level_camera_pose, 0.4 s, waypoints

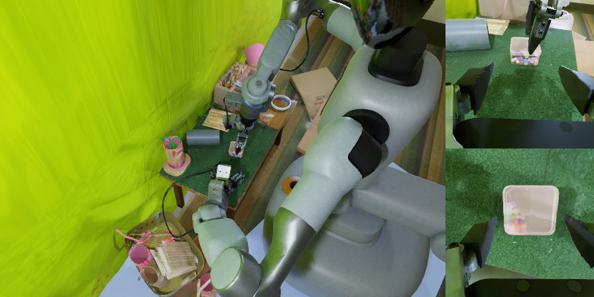R 59 1001 838, -16 99 3, 20 0 98, 72. L 24 982 734, 21 31 93, 97 0 -22, 70. Camera 1042, 0 77 64, 100 0 0
R515750459484599503520500598072 L506745434521531593597500478070

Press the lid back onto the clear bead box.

R516737459484599502520501598072 L506746433521531593598500478070
